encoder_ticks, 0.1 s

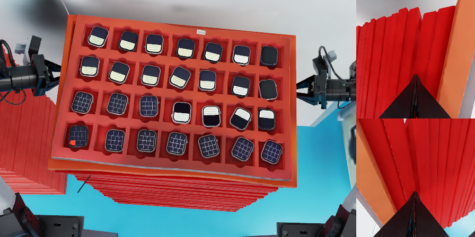R joints -20 159 94 -53 -66 -26, 386 -285 -107, 12 92 -36, -13 -35 -93, 0. L joints 20 137 67 -15 63 -4, 397 295 -55, 34 -82 -46, 15 -43 89, 0. Camera -2 0 850, 30 1 -95, 3 -100 0
1822,3859,3116,1440,1301,1748,0,2273,3602,2813,1872,2763,1999,0

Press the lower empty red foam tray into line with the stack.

1841,3853,3111,1391,1211,1746,0,2235,3599,2810,1904,2856,2003,0
